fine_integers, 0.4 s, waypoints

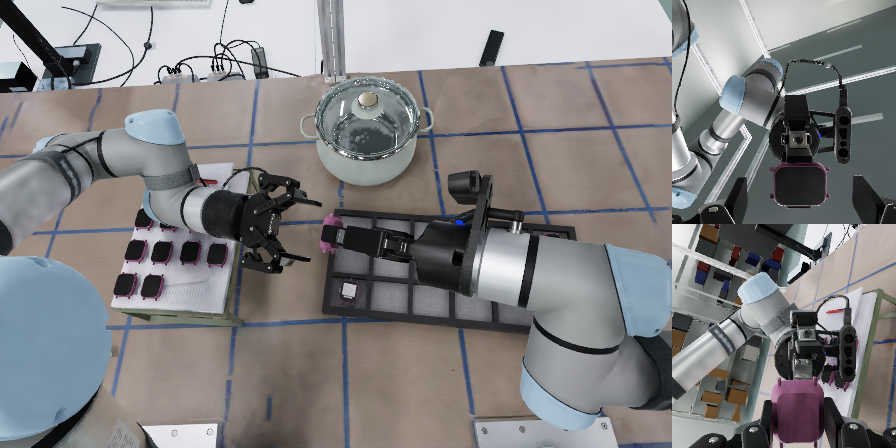R 360 -9 375, 35 88 -31, 24 -41 -88, 38. L 378 29 347, -35 -88 31, 90 -23 36, 74. Camera 178 -25 813, 41 4 -91, -2 -100 -5
35957,-932,37482,-19209,-79,-5203,3770,37815,2861,34695,12652,5378,-13371,7443

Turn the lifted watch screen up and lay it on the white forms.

35836,-879,37468,-19178,-90,-5185,1930,37839,2856,34653,12654,5443,-13366,7440
